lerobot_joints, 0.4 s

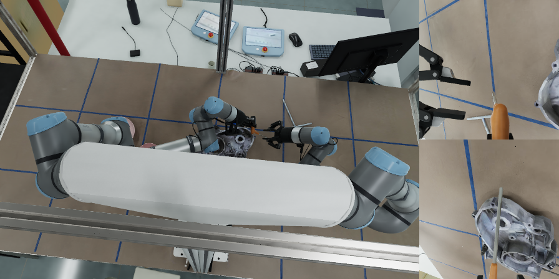R joints 46 -86 105 -21 118 167, 456 -265 225, 28 67 -69, -94 5 -33, 40. L joints -33 -152 -67 -140 -115 97, 499 -200 228, 11 -68 -73, 11 73 -67, 18. Camera -261 -24 1645, 42 2 -91, 10 -100 2
{"right_j1.pos": 45.9, "right_j2.pos": -86.1, "right_j3.pos": 104.6, "right_j4.pos": -20.6, "right_j5.pos": 118.4, "right_j6.pos": 167.2, "right_grip.pos": 45, "left_j1.pos": -32.5, "left_j2.pos": -151.8, "left_j3.pos": -67.1, "left_j4.pos": -140.1, "left_j5.pos": -114.9, "left_j6.pos": 97.5, "left_grip.pos": 20}

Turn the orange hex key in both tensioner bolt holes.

{"right_j1.pos": 42.6, "right_j2.pos": -87.5, "right_j3.pos": 104.8, "right_j4.pos": -17.1, "right_j5.pos": 112.5, "right_j6.pos": 123.1, "right_grip.pos": 45, "left_j1.pos": -39.7, "left_j2.pos": -151.0, "left_j3.pos": -76.1, "left_j4.pos": -107.1, "left_j5.pos": -121.9, "left_j6.pos": 67.0, "left_grip.pos": 0}
